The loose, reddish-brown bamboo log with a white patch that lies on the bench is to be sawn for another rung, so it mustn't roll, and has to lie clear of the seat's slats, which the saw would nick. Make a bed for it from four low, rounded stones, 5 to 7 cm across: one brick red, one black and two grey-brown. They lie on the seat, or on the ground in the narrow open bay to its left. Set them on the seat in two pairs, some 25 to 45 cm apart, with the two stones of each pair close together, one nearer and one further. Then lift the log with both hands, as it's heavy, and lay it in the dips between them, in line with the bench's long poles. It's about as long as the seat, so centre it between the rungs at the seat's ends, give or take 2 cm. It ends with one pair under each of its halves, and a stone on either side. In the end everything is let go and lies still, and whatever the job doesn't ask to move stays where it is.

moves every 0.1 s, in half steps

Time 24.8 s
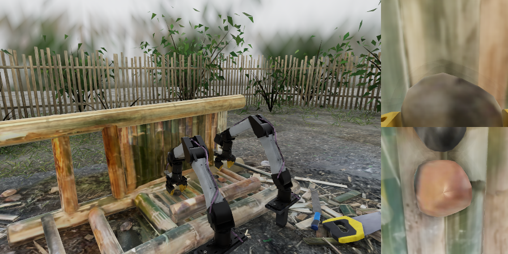C513 R556651587491599515582499557080 L481668539494599510583499556058

L498484506
L498486506
L500492504
hold
hold
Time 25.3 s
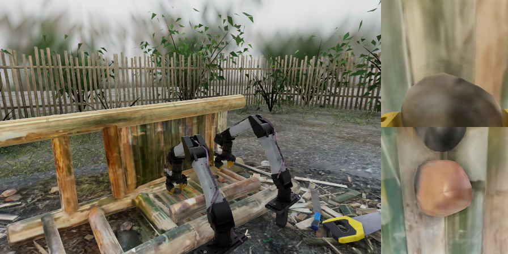C513 R556651587491599515582499557080 L481666539494599512583498556058

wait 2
L502516504
L502530506
L501542510
L503556510
L504562504
L504566498
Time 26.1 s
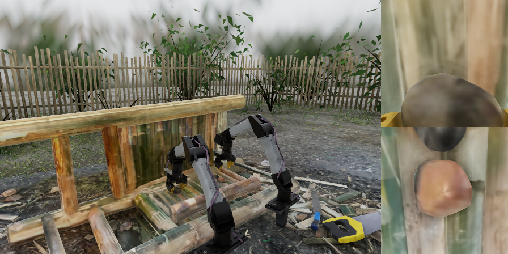C513 R556651587491599515582499557080 L480666542492599515583498556058

L505568492494500496500
L503568490492498495500
L505564486492498495500
L507562484490500495500
L507558482490500495518
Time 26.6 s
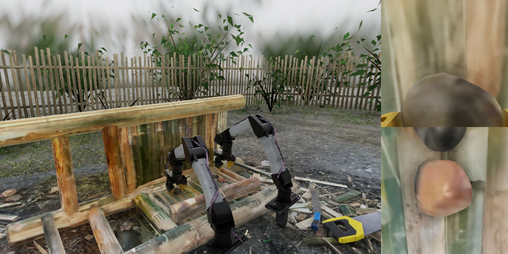C513 R556651587491599515582499557080 L480669543492598517583497556060

L507556482490500495518
L507556480490500495512
L507556480490500495500
L507552478490500495500
L507540482490500495500
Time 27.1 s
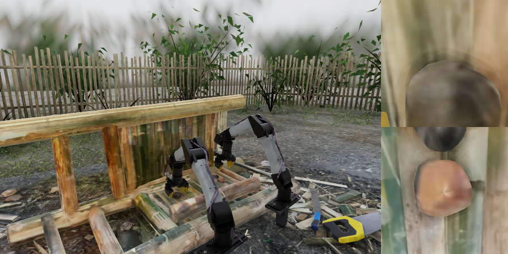C513 R556651587491599515582499557080 L481674541493599514583498556075

L503496490
L500456498
L487416487502500500500
L471378480506500502500
L454366471512500507500
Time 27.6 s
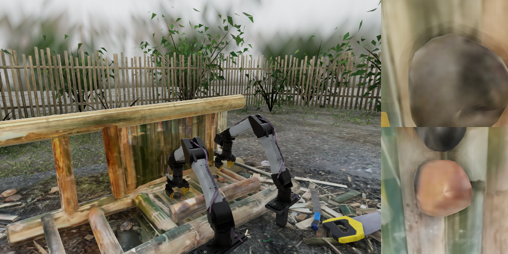C513 R556651587491599515582499557080 L481671538495599510583499556075

L434366463515500509500
L427388451515500509500
L447428456508502505500
L451454453508504505500
L449462452510506505500
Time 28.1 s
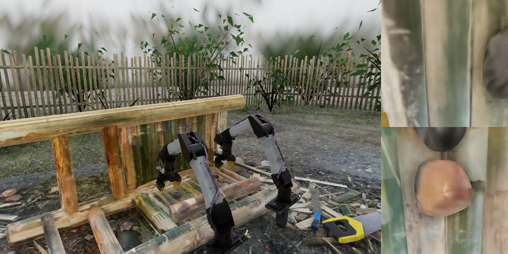C513 R556651587491599515582499557080 L470659530491599514582499558075

L440458444512506507500
L440448466515504509500
L436448470519504511505
L438458470519506511505
L433466457519508511500
